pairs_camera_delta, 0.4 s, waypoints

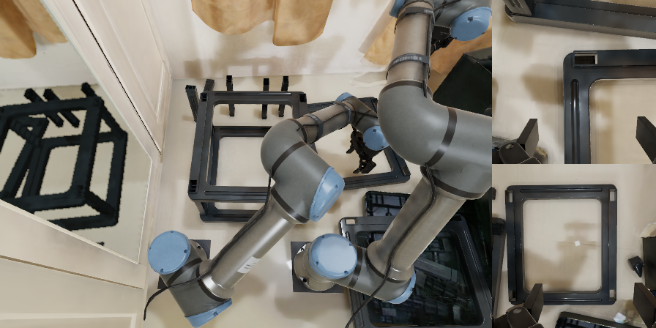R 577 -368 966, -1 31 95, 99 -12 5, 82. L 431 -4 1159, -28 49 82, -13 -87 47, 88. Camera 1245, -2 -47 -88

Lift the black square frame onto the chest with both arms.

R: position x=+0 y=+0 z=-1 rotation rx=+0.0 ry=+0.0 rz=-0.1 grip=+1 | L: position x=-9 y=+81 z=+132 rotation rx=-0.1 ry=-0.2 rz=+0.1
